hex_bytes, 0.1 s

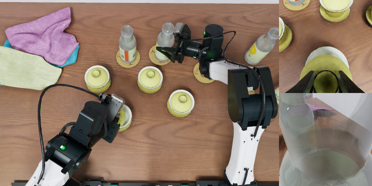R 98 809 488, -91 19 38, 39 1 92, 60. L -69 768 207, 35 73 58, 86 0 -52, 27. Camera 913, 2 94 34, 100 -2 0

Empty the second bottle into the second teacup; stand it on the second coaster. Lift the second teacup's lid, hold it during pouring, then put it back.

8107FF7FD7FA80D7FB776800800800800800800D5E
